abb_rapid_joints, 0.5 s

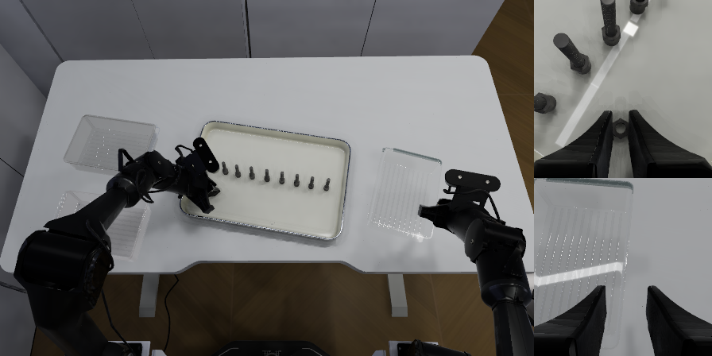R joints -12 67 -39 5 33 -5, 279 -356 121, 56 -12 -82, -21 -98 0, 29. L joints -12 106 -62 -41 37 78, 370 134 19, 24 -41 -88, -86 -51 0, 12. Camera -14 -14 869, 44 2 -90, 1 -100 -2
T_ROB_R: MoveAbsJ [-12.4,66.8,-38.6,4.7,32.9,-4.9], vmax, fine, tool0;
T_ROB_R: g_MoveTo 29.2;
T_ROB_L: MoveAbsJ [-11.8,105.5,-61.8,-40.9,37.5,77.9], vmax, fine, tool0;
T_ROB_L: g_MoveTo 11.9;

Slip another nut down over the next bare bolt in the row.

T_ROB_R: g_MoveTo 29.7;
T_ROB_L: MoveAbsJ [-20.0,102.7,-66.3,-29.2,38.6,68.1], vmax, fine, tool0;
T_ROB_L: g_MoveTo 0.0;
